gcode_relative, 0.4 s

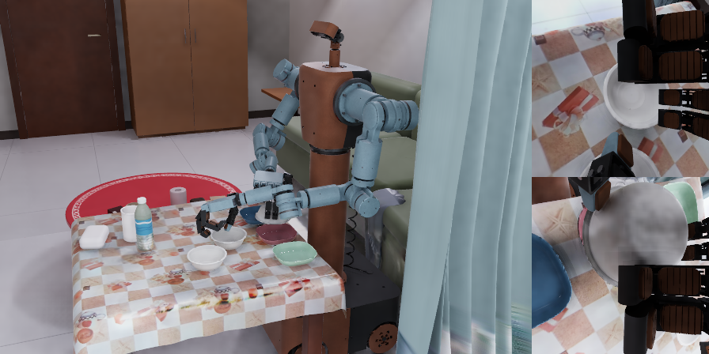R 260 82 115, -6 0 -100, -75 -66 4, 98, tips -70 -50 120, -99 -161 117, -75 -173 114, -14 -81 61, 5 -92 53. L 508 175 110, -11 21 -97, 99 -4 -12, 50, tips -74 74 107, -80 134 114, -57 146 113, -12 82 61, 8 92 54. Camera 905 1736 894, -32 -88 -34, -94 34 0

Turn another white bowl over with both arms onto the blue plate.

T1 G91 G1 X0.8 Y1.0 Z-12.4 A0.9 B4.5 C-0.3 S53.1
T2 G91 G1 X0.5 Y24.1 Z-20.1 A8.9 B-7.0 C1.0 S50.9
